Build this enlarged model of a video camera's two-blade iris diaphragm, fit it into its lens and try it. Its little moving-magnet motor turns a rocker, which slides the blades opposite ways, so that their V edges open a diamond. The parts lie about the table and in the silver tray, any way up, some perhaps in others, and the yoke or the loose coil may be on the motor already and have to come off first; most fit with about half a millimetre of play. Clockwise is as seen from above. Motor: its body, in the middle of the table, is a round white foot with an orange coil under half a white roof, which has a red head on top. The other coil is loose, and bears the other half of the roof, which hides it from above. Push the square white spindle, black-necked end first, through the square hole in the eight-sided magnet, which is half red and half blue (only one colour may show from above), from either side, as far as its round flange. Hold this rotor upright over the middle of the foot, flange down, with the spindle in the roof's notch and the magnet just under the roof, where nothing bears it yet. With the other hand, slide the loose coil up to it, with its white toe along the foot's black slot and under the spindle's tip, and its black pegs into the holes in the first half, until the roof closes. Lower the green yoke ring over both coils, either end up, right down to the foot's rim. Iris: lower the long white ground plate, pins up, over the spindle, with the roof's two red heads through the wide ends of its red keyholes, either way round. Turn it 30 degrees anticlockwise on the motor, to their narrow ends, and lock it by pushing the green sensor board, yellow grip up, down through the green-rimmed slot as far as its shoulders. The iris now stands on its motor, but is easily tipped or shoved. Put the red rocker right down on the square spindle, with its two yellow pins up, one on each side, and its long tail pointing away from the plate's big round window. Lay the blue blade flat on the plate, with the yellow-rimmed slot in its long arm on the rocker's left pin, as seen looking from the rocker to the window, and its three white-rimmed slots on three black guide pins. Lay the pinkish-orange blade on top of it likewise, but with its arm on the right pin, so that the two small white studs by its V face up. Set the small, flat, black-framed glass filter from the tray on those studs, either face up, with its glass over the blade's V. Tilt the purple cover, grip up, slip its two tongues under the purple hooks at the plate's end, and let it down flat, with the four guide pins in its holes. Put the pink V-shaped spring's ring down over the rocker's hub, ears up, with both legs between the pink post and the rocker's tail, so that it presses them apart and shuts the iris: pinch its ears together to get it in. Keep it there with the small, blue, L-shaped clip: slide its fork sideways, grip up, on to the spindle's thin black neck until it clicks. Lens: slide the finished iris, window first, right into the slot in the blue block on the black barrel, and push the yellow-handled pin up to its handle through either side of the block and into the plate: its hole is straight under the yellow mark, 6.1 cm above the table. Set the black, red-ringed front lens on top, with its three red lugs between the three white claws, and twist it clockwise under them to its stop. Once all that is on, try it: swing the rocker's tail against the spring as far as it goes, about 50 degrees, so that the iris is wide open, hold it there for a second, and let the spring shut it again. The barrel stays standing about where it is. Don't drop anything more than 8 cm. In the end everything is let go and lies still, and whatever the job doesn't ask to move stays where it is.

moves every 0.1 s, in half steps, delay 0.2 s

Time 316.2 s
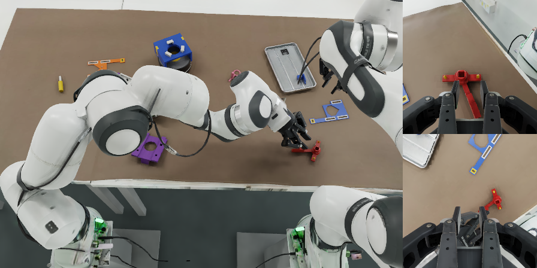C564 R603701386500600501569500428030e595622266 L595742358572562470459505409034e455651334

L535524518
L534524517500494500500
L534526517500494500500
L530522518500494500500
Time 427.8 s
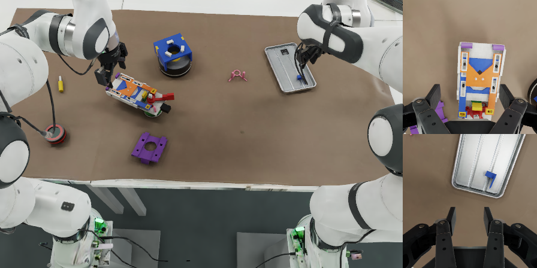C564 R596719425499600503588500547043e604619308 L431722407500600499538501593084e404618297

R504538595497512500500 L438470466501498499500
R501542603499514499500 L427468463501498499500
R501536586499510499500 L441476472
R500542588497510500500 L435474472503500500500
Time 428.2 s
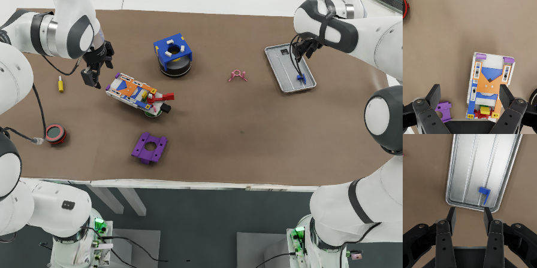C564 R595724436499600503591500542043e606623319 L422717403500600498532501595084e403618290

R500544593496512499500 L432474469503500500500
R500548602497514497500 L424470466503498500500
R503540585497512497500 L439478473
R505548585496512499500 L436476470503500500500
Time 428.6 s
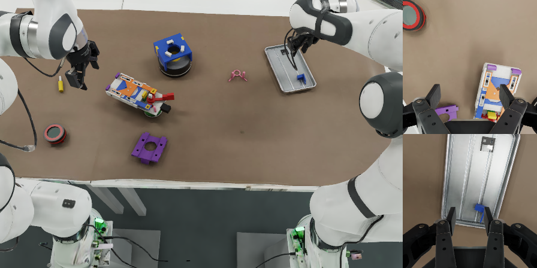C564 R594729446498600503592500539043e608628330 L413713398500600499528501596084e401619282

R510552586496514499500 L432474469501500501500
R510552589497514497500 L427472466501498501500
R513544572496512496500 L442478476
R513546564496510496500 L448480479
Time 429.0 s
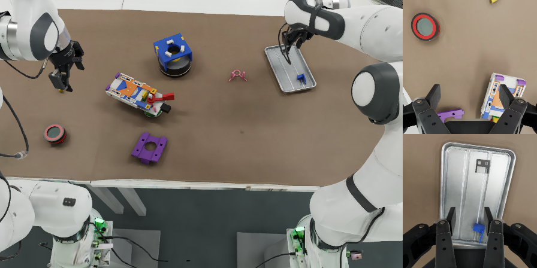C564 R592735457497600504594501534043e609634340 L403708394500600499524501597084e400620276

R513544555496510496500 L455484480503504500500
R515542550496510496500 L456486481501502499500
R518538544494510494500 L460488483
R518530535494508494500 L469492489
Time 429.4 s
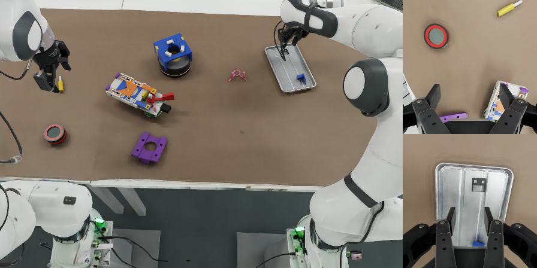C564 R591740465497600504595502531043e609641347 L395705390500600499521501598084e400622272

R520528528494508494500 L473492490
R520528523496508496500 L477494491501506501500
R521528518496508496500 L476494493
R521530516494506494500 L476492493
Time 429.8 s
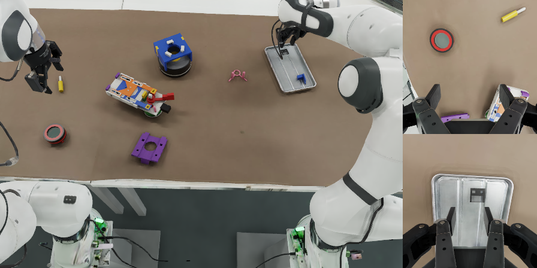C564 R590744469497600504596502529043e608645351 L391703388501600499519501598084e400622270

R520530517497506494500 L476492493501504501500
R520530517497506494500 L476492493
R520526517497506494500 L482494496
R521520518497506494500 L484496499501506499500
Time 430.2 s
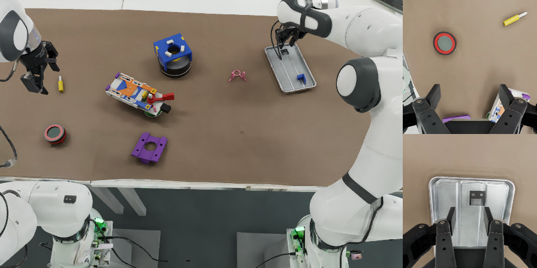C564 R590747469497600503596502528043e608646353 L389702387500600499518501598084e400623268

R521516518499506496500 L489498500501506499500
R521514516499506496500 L490498501501508499500
R521512513497504494500 L492498503501508499500
R521512513497504494500 L493498501501508499500
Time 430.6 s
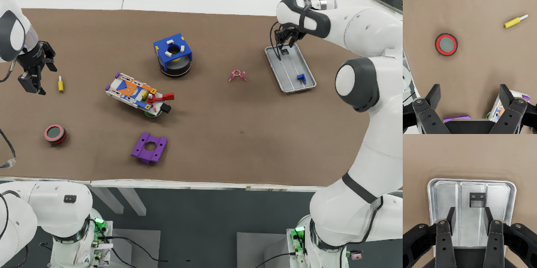C564 R590748470497600503596502527043e608648354 L388701386500600499517501599084e401623268

R517512511499504496500 L494498503503506500500
R510510507 L497498503
R506506503
hold
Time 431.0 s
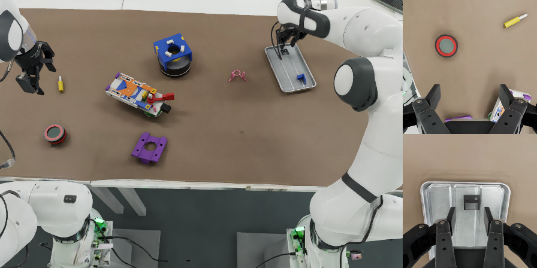C564 R592749471498600503597501526043e608649355 L387701386500600499520501598084e400623268

R500496497
R500494497 L501502504
R500496497 L501504504
R501498496 L503504503
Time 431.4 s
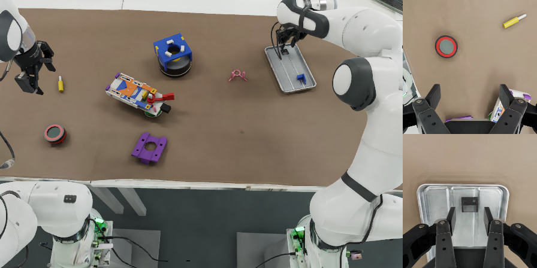C564 R593750472499600502597500525043e608650356 L387701386500600500520500598084e400623267

R501498496 L501504501
R501498496
R501498496
R501498496
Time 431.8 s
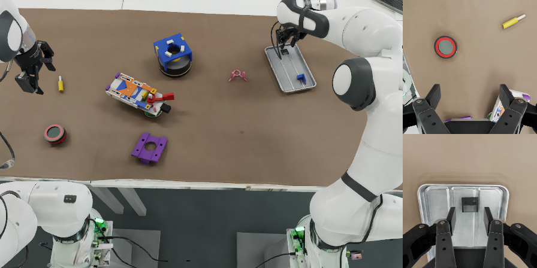C564 R592750472499600502597500525043e608650356 L387701386500600500520500598084e400623267

R501498496
R501498496
R500498494
R500498494
R500510494
R499520496
R500524497
R500526500
R499528504
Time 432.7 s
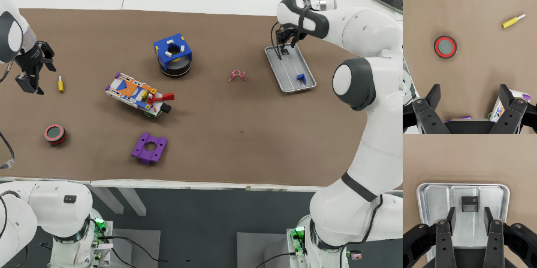C564 R593750471499600502597500525043e608650356 L387701387500600500521500598084e400623267

R497530508
R496526510
R496528513
R496530513
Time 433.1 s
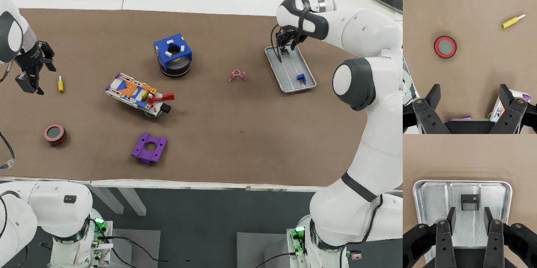C564 R593753470499600501597500525043e608650356 L387701387500600500521500598084e400623267

R494530514
R494526514
R496522516
R496518516
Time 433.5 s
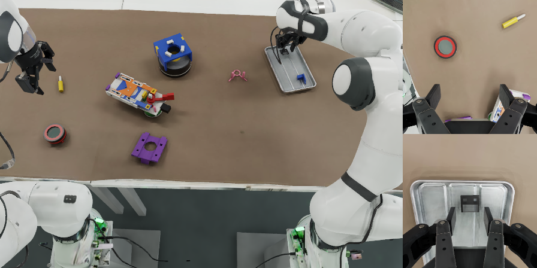C564 R593755470499600501597500525043e608651356 L387701387500600500521500598084e400623267

R496514516
R496514516
R494514514
R496514513
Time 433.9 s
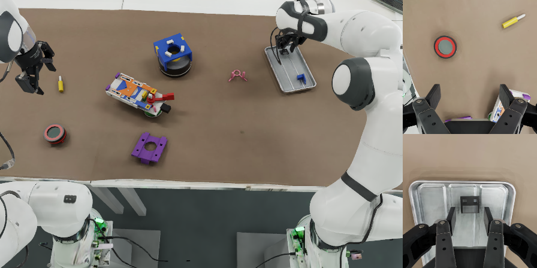C564 R593755470499600501597500525043e608651356 L387701387500600500521500598084e400623267

R497510508
R500506506
R501500504
R501496504
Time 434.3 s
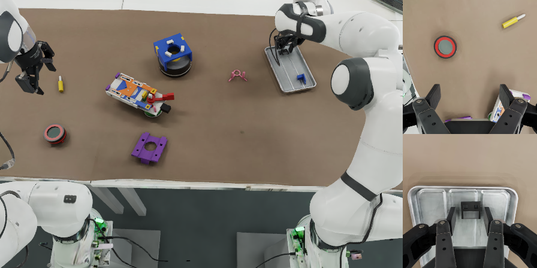C564 R592757471499600502597500525043e608652357 L387701387500600500521500598084e400623267

R500496503
R500496503
hold
hold
hold
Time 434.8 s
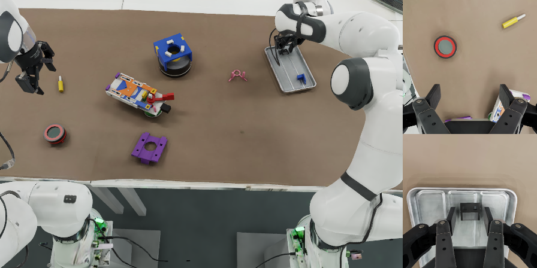C564 R593757472499600503597500525043e608652357 L387701387500600500521500598084e400623267

R499500499497502500460
R499500499497502500460
R499500499497500500460
R500502497497500500473
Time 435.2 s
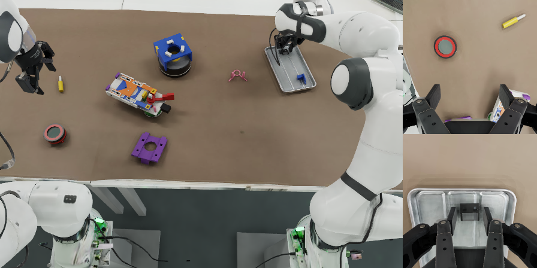C564 R592757472499600503597500525034e608652357 L387701387500600500520500598084e400623267

R500502497500500500473
R501500499500500500473
hold
hold
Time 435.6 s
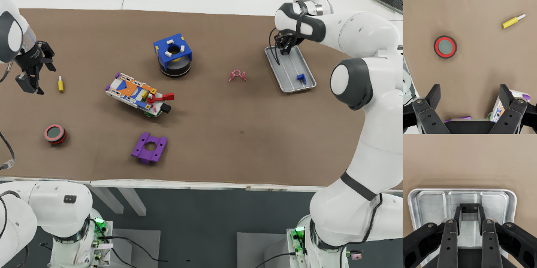C564 R592757472499600502597500525027e608652357 L387701387500600500520500598084e400623267

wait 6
R500484497
R500466497
R487444490500510500490
R473422482500518500490
R448420464499528501490
R429428452499532501490
R427444443500532503490
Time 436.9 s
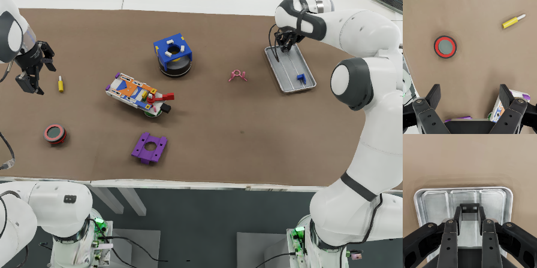C564 R591752472500600503598500519027e607651356 L387701387500600500520500598084e400623267

R422460433499534504490
R422470428499536504490
R429476432499534504490
R427478432500534506490
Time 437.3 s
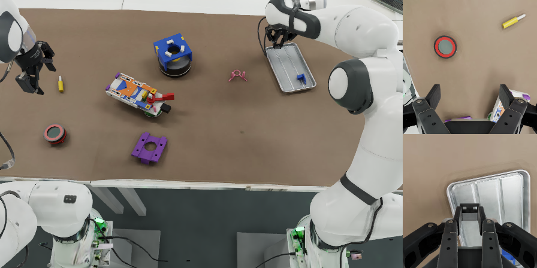C564 R580744467501600503600499503027e603646352 L387701387500600500520500598084e400623267

R424480432500536506490
R428482436501534507490
R424484435503536506490
R422486433503536506490
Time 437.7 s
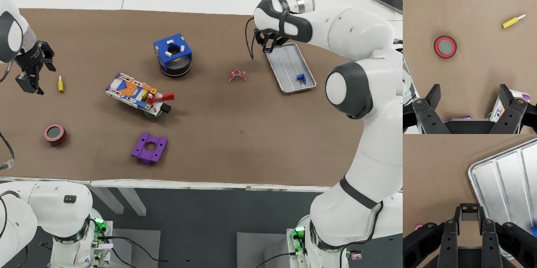C564 R569742460501600502599499485027e599641348 L387701387500600500520500598084e400623267

R427488438503536506490
R425490436503536506490
R424490435503536506490
R428490439503534506490
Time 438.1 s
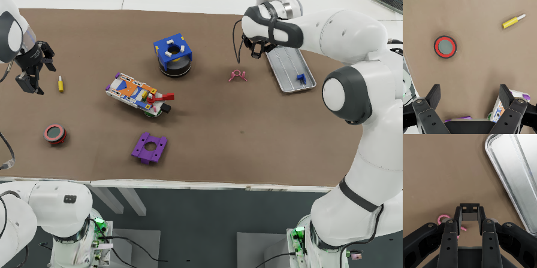C564 R557742453502600502595499467027e595638344 L387701387500600500520500598084e400623267

R425492436501534507490
R424492435501536507490
R428492439501536507490
R427494438503536506490
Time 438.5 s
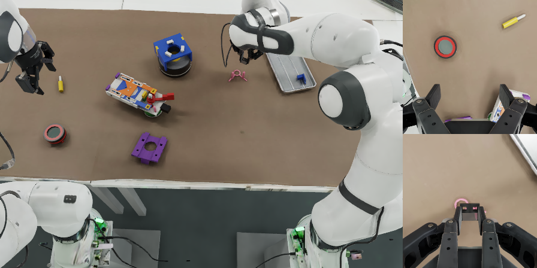C564 R545742445502600502587499451027e591637341 L387701387500600500520500598084e400623267

R424494438503536506490
R429494440503534506490
R428496439501534507490
R427496440501536507490
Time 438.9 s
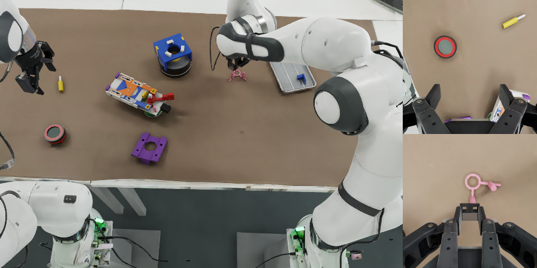C564 R533742438502600502577500436027e587636338 L387701387500600500520500598084e400623267

R432498443501534507490
R428500442503536506490
R425502439503536506490
R429502443503534506490
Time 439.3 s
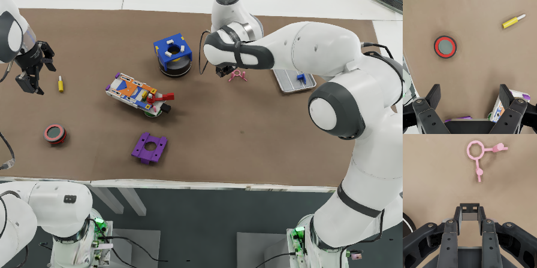C564 R522743431502600503564501423027e583635336 L387701387500600500520500598084e400623267

R428506445501534507490
R429510446501536507490
R434512450501534507490
R439518456501530507490
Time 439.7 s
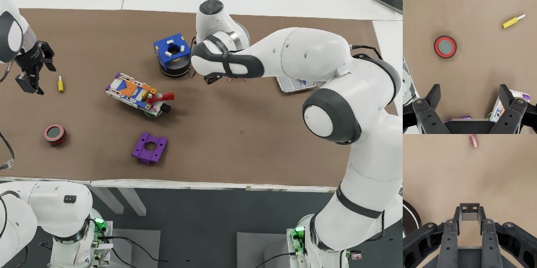C564 R510744423502600503549502413027e579635334 L387701387500600500520500598084e400623267

R448522464500524506490
R458524474500520506490
R466522480500518506490
R473516487501514504490
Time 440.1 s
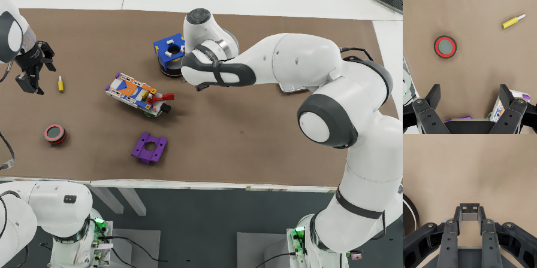C564 R502746417501600504536503407027e576636333 L387701387500600500520500598084e400623267

R477514491501512504490
R482514493501510504490
R483516494501508504490
R484520496501508504490
